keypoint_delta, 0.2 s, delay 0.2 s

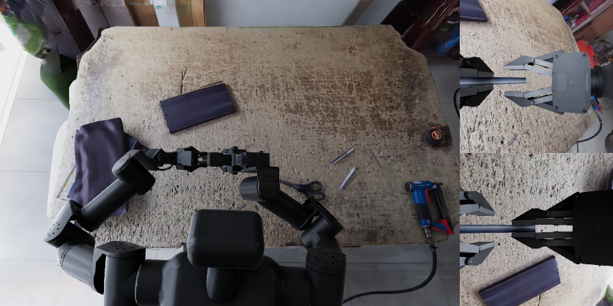R -19 1069 402, -45 83 32, 3 -34 94, 40. L -78 1064 402, 77 61 20, -3 34 -94, 13. Camera 1244, 0 93 37, 100 0 0

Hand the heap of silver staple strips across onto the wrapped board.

R541485489499501499505498507 L491499499500495512500504488
